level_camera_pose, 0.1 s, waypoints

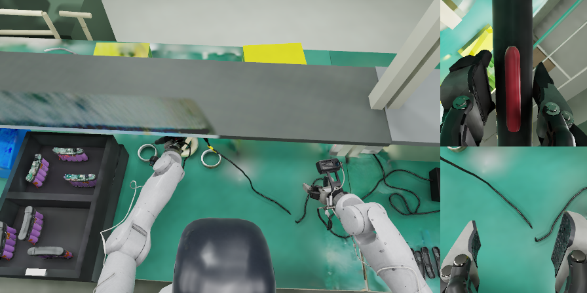R 325 1023 397, -28 69 67, 96 16 23, 71. L -193 1212 689, -4 51 86, -62 -69 38, 35. Camera 1376, 0 88 47, 100 0 0
R581756349472569567596516523071 L452803422496551586438431538035

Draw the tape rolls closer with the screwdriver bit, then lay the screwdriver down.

R581756349472568567596516523072 L449804412496552586439431539000
